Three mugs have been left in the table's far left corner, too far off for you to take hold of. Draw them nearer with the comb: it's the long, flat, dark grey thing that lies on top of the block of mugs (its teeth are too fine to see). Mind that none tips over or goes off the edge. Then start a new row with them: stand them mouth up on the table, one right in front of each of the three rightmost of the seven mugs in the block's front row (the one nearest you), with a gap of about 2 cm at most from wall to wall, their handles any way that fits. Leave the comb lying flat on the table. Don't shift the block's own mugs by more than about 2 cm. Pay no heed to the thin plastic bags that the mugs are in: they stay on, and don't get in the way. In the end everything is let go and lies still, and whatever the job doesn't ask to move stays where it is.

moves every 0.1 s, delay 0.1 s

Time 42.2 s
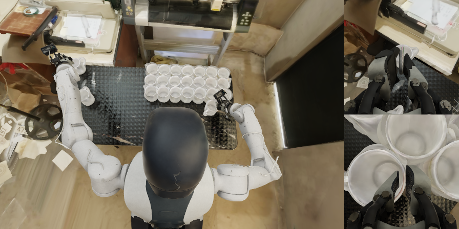C573 R580786362460573555580499559016e618730250 L339732414453540578586500552005e391712288

R499471498 L496520505
R501464500 L496517504
R490473498500501499500 L496520506
R477482496500502500500 L495523507
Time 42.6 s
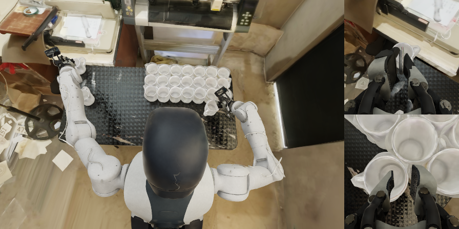C573 R578774362461573556581499558025e620728250 L337741417453540579586500551005e395713292

R469492494500502501500 L507515505499501499496
R470499493 L518504503
R472503493499501500500 L522498498497502497496
R472503493499502499500 L520499492495503496496
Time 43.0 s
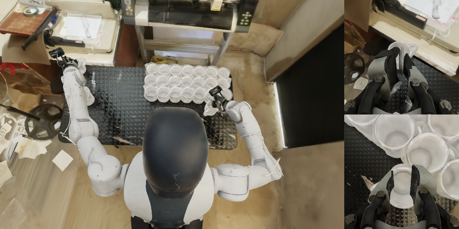C573 R568771361462572557583500556025e618730251 L342744418454541579586500551005e397713294

R472502494499502500500 L523496487493505496496
R472501494499502500500 L529495485491506495496
R482502495 L521496489494505496496
R480501495 L522500490494505496496
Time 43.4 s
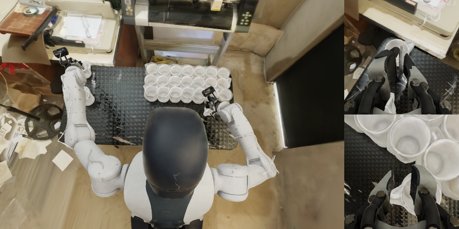C573 R557771360464573558585500553025e614734253 L352742413463553577590499544005e392715287

R478502495499502500500 L528504487490505495496
R472501494 L535505487489507495496
R471502493500502500500 L536507488490507496496
R482502495 L522506492493504497496e502504499
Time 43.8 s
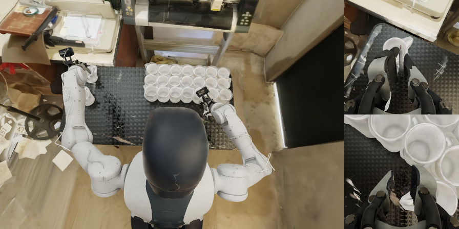C573 R550771359466573559586499551025e611737255 L363743409471564572593500537005e390715285

R481502494 L522506492493504497496e503504501
R481502496499502500500 L529508490492505496496
R481501495 L525507492493505497496
R482501495 L525506490495504498496
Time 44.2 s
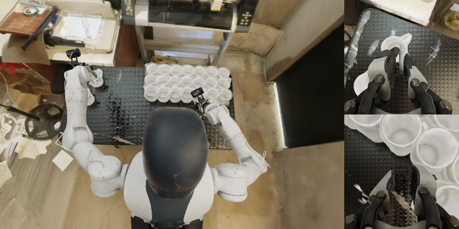C573 R541771358467573560587500549025e607740257 L374746404479573565595500531005e390716285

R482502496499501500500 L529505486496505499496
R481502495 L529506485496505499496
R481502495500501500500 L528505483498504499496
R482502495500502500500 L529502481499504499496
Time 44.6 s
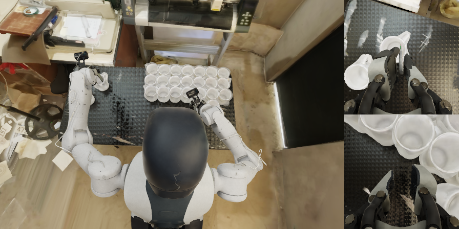C573 R536771358468573561588500547025e604742259 L383747399483576563597500526005e389717282

R480502494 L531502480499505500496
R480501495499501500500 L530502480499505500496
R481501496 L531502480499505500496
R480502495499501500500 L530502480499505500496
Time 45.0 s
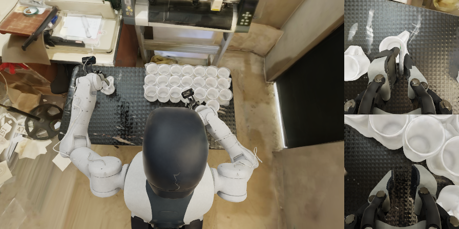C573 R529771357469573562589500545025e599745261 L395747392487576564598500520005e387719276

R481502495499502500500 L530501480499505499496
R480502495 L531501479499505499496
R481502495499501500500 L530501480499505500496
R482502495 L530502480499505500496
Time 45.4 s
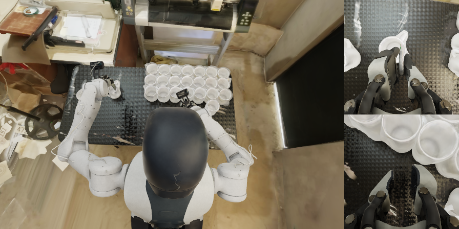C573 R522771356471573562590500543025e594747264 L407747384492577564599499513005e385720272

R481502495499502500500 L531502479499505500496
R481502496 L531503479498505500496e493493494
R480503495499501500500 L531502479498505500496e493492495
R481502495 L531501480499505501496
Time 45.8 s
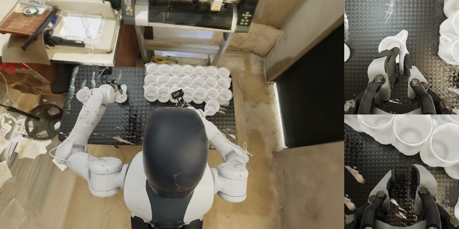C573 R514771355473573563592500540025e588748267 L420748374497577563600500506005e384719269

R481502494499501500500e490499509 L530501480500505500496
R481502495500502500500e490499510 L531503479499505500496
R482502496 L531502478499505500496
R482502495499501499500 L531502479499506500496e497496499
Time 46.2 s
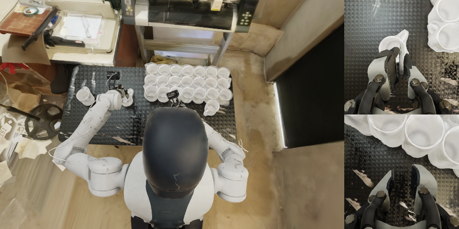C573 R507771354474572564592500538025e585748270 L431747367500577564600500500005e383719268

R482502495 L530502479499505500496e497495500
R480502495499501500500 L530501478499505500496
R481502495499502500500 L531500479500505500496
R478502495 L527501481500505500496
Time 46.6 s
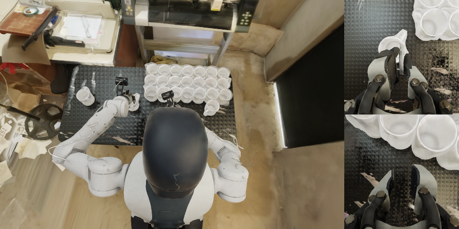C573 R500771353476573564593500536025e578749273 L443748358504578563600500493005e382718268

R474502494500502500500 L526501482500505500496
R475502494 L513486490
R477502493499501500500 L502472498
R483502495 L494464505
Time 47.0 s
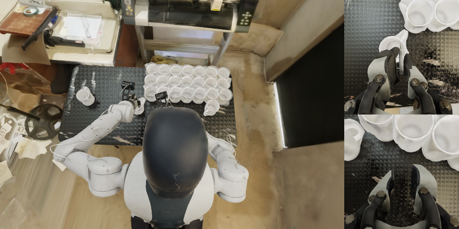C573 R491771352478572565594500533025e571749275 L449743353507578562599500489005e382717270

R488502496 L495476504e493481508
R495502498e489505493 L498480502e493480508
R500502499e491506491 L498482500
R500504497 L500482501
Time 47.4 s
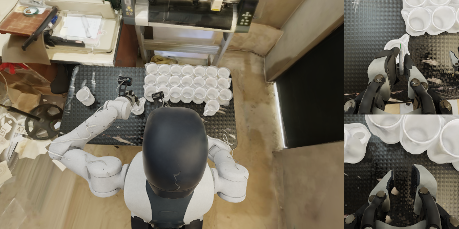C573 R488770352477572565594499533025e567750275 L448734354507578563599500489005e381711274

R500504497 L500486500
R501503498 L500488500e495482504
R501504498 L500490500e493480503
R501503498e495504493 L497492501
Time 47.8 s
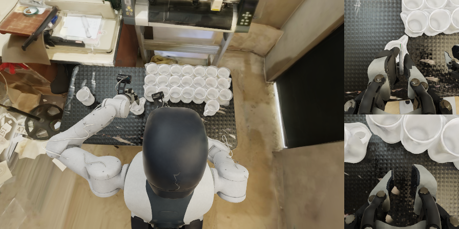C573 R487771352477572565594500533025e566751274 L448729354507578563599500489005e380707276

R501503498e494504492 L499493500
R500504497 L499494500
R500503497 L499494500e496485501
R501503498 L499495500e495483501
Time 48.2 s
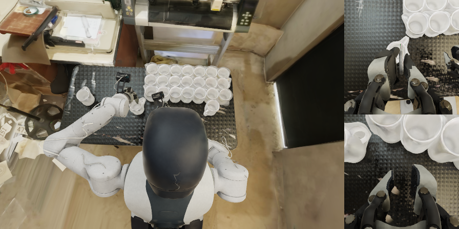C573 R487771352477572565594500533025e565751272 L449727354508578562599499488005e379703276

R501503498 L497496500
R501503498 L499499500
R501503498
R501503498
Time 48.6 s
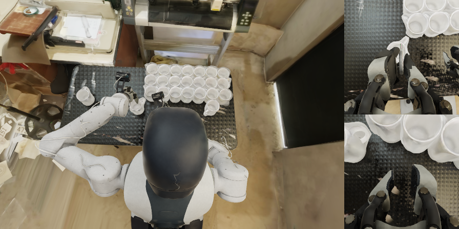C573 R487771352477573565594500533025e565752272 L448726354507578563599500489005e378700276

R500502499
hold
hold
R501501500500501500515 L487501507502495498496
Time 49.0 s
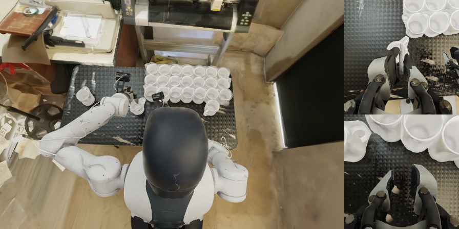C573 R487771352477573565594500533025e565752272 L448726354507578563599500489005e378700275

R501501500500501500515 L473502515505491496496
R500500499499500500510 L467504516505490495496
R499500500 L467505515505490495496
L466505516506490495496
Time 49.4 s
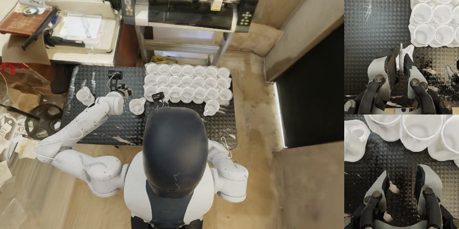C573 R488772351478573564595500533040e564752272 L438726361504572570600493501005e375700269

L467506515505490496496
Re496502495 L467508515505490496496
Re495503495 L467508516506490495496
L467508515505491496496e502517486
